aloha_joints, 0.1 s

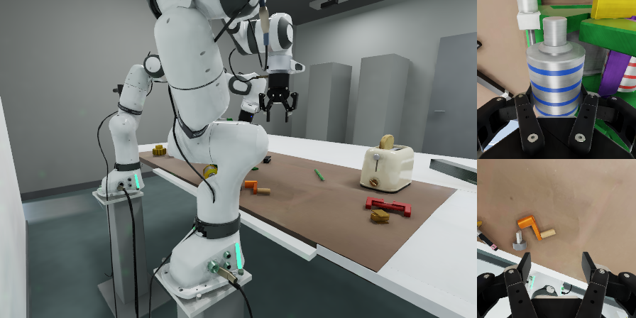R joints 34 -39 -14 -138 -10 100 2, 340 -305 273, 0 -1 -100, 42 -91 0, 67. L joints -31 20 -13 -92 11 94 47, 473 84 144, -18 28 -95, -98 -3 17, 57. Camera -346 -914 327, 62 75 -22, 77 -64 0
[-0.544, 0.353, -0.232, -1.609, 0.185, 1.642, 0.822, 0.65, 0.599, -0.672, -0.248, -2.406, -0.174, 1.743, 0.041, 0.77]

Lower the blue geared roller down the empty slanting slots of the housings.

[-0.546, 0.333, -0.235, -1.657, 0.174, 1.673, 0.816, 0.20, 0.599, -0.672, -0.248, -2.406, -0.174, 1.743, 0.041, 0.77]
